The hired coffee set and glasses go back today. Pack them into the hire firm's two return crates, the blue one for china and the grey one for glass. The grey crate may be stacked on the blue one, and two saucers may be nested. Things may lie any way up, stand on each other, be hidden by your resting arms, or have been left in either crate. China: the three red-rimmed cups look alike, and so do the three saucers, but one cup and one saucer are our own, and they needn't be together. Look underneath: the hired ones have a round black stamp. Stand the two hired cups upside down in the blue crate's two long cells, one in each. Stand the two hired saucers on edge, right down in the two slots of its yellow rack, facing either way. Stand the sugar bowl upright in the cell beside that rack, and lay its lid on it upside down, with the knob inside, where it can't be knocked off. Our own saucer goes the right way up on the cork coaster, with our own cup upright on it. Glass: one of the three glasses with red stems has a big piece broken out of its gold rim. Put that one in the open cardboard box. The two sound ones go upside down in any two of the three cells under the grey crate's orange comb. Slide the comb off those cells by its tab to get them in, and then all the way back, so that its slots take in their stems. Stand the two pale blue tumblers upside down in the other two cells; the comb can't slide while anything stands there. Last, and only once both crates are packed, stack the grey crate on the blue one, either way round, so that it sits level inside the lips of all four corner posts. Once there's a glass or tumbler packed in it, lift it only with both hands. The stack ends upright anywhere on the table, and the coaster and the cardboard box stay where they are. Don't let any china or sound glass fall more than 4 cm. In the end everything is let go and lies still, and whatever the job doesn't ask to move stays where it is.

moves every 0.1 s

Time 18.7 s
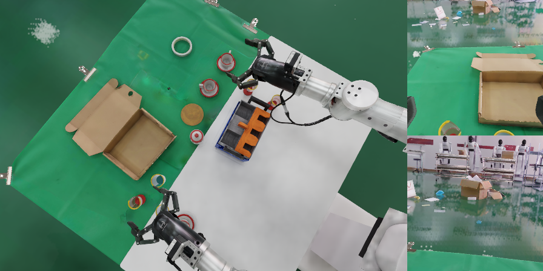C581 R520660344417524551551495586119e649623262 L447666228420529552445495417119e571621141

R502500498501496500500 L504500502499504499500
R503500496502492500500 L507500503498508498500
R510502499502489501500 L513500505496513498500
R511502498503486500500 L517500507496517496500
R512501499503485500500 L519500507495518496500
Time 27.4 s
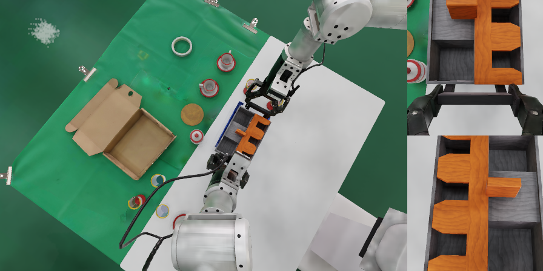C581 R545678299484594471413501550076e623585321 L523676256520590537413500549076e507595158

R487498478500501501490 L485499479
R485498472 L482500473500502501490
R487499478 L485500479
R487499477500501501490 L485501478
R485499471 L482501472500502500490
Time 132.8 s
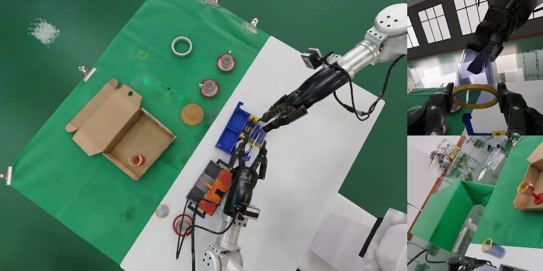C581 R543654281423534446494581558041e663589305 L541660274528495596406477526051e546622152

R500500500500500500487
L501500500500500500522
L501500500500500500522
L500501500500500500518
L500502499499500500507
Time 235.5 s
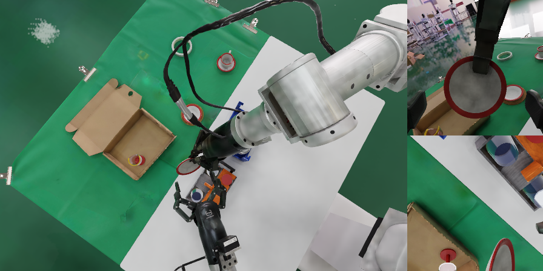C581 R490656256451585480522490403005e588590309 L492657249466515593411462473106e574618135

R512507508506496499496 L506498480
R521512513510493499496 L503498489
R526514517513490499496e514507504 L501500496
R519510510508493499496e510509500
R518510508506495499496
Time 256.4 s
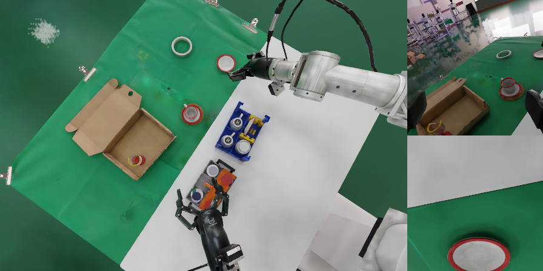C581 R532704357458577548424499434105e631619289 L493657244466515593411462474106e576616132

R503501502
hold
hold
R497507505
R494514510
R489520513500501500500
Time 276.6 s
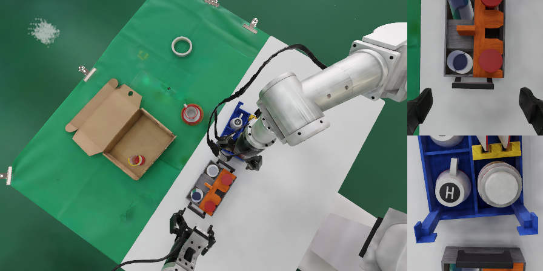C581 R525686257485596478582500443103e595599306 L495686210516593532416496554097e514583130

L490499491499501500500
L494500492
L495499495499500500500
L495499494499501499500
L495499494
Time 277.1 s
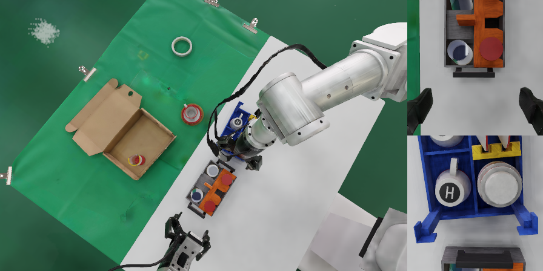C581 R525686257485596478582500443103e595599306 L492686206518594531417497556097e513583131

L494500495499500500500
L495500494
L496500495499501500500
L498499497
hold
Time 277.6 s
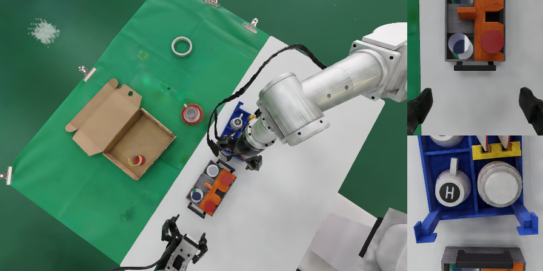C581 R525686257485596478582500443103e595599306 L490686204518594529417498556097e513583131

hold
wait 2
R499509498 L502509502
R498518496 L504518505
R498527493 L508527507
R498531492 L508531507
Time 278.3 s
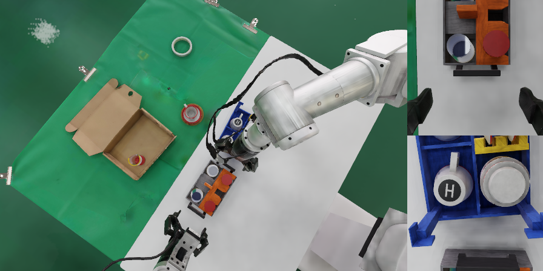C581 R523694255485596478582500443103e594602303 L491693207517594529417498556097e513586134

R500520495e501514486 L506519504
R500518496e502515486 L505517503
R498519494 L504519504
R499519494 L507519504499500499500
R499516497 L505516503
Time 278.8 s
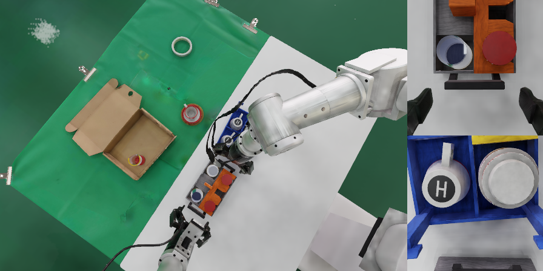C581 R522703253485596478582500443103e594607297 L493702209518594529417498556097e513591138

R499513497 L503513504
R500511498e501508490 L503511502
R500508498e501508490 L502508501
R501507497 L502507501
R499507498 L502507501
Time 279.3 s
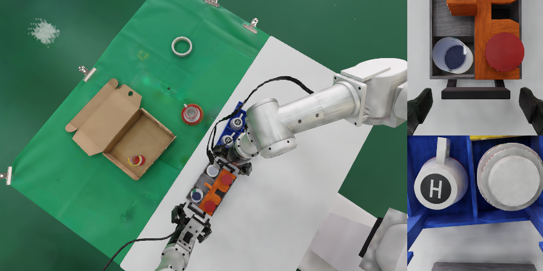C581 R522708252485596478582500443103e594610294 L494707211518594529417499556097e514594140

R499507498 L503508501
R499507498 L503508501
R500505499 L502506500
R500502500 L501503500
hold
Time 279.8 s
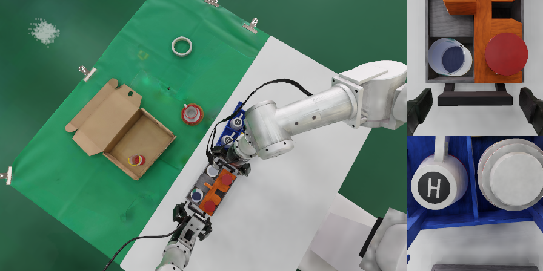C581 R522710252485596478582499443103e594611293 L494709211518594529417499556097e514595141

R500501500501499500460 L501501500500500499465
R500501500501499500460 L501501499500500500465
R500500500500500500468 L500500500500500500471
R500500501500500500487 L501500499500500500487
R500500501500500500487 L500500499500500500486
R500500501500500500487 L500500500500500500486
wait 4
R500492500 L500492500
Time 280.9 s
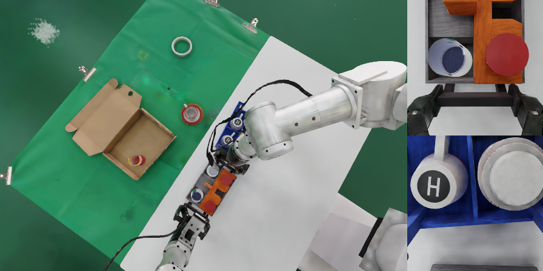C581 R522710251486597478583500444076e594610293 L495709211518594529417499556076e514595141

R500484500 L500484500
R498476501 L498476500
R498471501 L498471501
R497464501 L497464501
R497460501 L497460501
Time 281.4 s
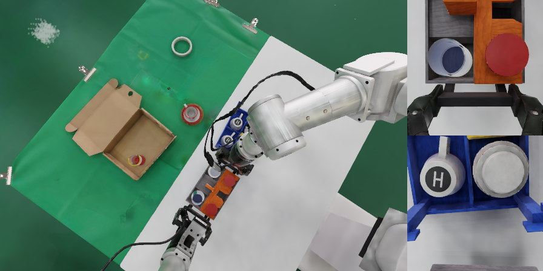C581 R523697251486597478583499444076e593607297 L495695211519594528417500556076e513590137

R497458504 L498458503
R499459507 L499458506
R503464516e500477524 L504464514
R507469524501499501490e506473529 L509469522501499501490
R510479531 L513479528
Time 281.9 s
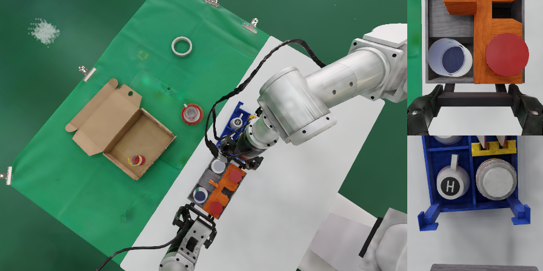C581 R526679258486596478583499445076e594598306 L499678217518594529417500555076e511585136

R512488533501498501490 L515488531500499501490
R509495522 L511494520
R510498522e514485516 L511497520501499500490
R514499528500499501490e520482519 L516499526
R510500523 L512499521
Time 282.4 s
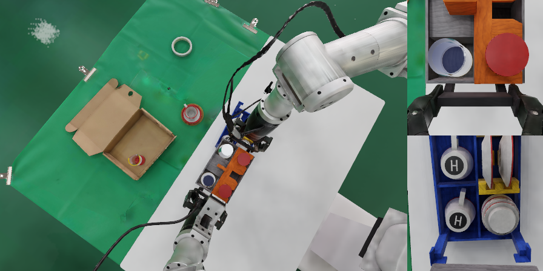C581 R532677270486596477584499446076e603591315 L506676229518594530415499553076e509588143

R509500522501499500490 L511499520500499500490
R513500529 L516499526
R510500523 L512499521
R510500521501499500490 L512499520500499500490
R514501528501498500490 L517499525e494502520
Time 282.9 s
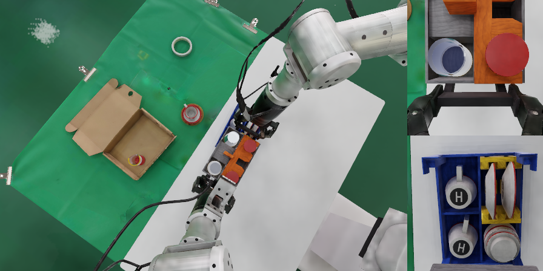C581 R537677280487596477585499448076e609589318 L512676239517594529415499552076e507592150

R510500522e513490508 L513499520e495499515
R510500522500499500490e513489507 L511499520500499500490
R513500529 L516499527
R510501522501499500490 L513499520500499500490
R510501522 L512499520
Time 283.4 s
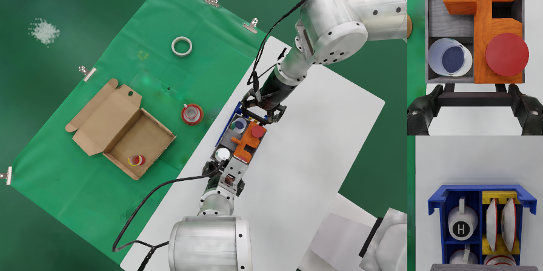C581 R543677292487596477586499450076e617584321 L519676250517594530413500550076e506593160

R512501526500499500490 L515500524500499500490
R510501522 L513499520
R508501517501499500490 L510500515500499500490
R508502517 L510501515e498499513
R508502515 L509501514e498498513
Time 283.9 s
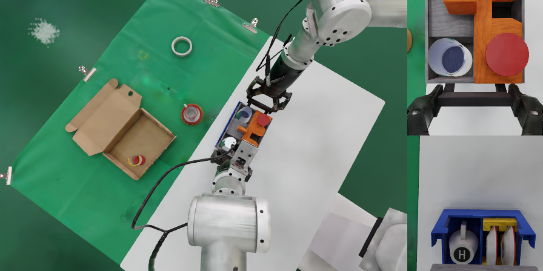C581 R548677303488597477587500452076e622582322 L525677260516594530412499548076e506595169

R506502512 L507500511
R504502511 L506500510
R502501507 L503500506
R501503505 L502502503500499500490
R501506504 L502505503
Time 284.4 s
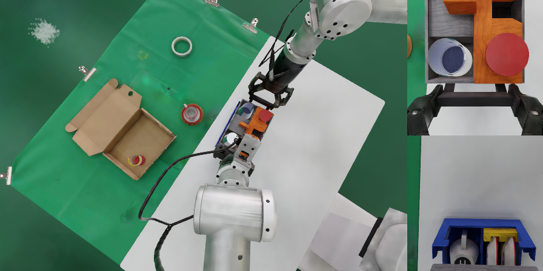C581 R550678306488597477588500452076e623582323 L527677263515594530412499548076e506595173

R502507504 L503506503
R502507504500499500490 L503506503
R501507504 L502506503
R501505502 L502504501
R501502501
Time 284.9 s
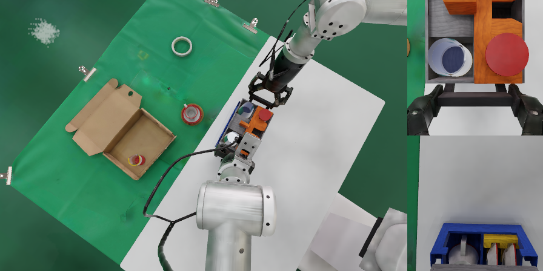C581 R551681307488596477588500452076e624583322 L528680265515594530412499548076e507597174

hold
hold
R500504501 L501503500
R500507501 L501506500
R501506501 L501505500
R501506501 L501505500
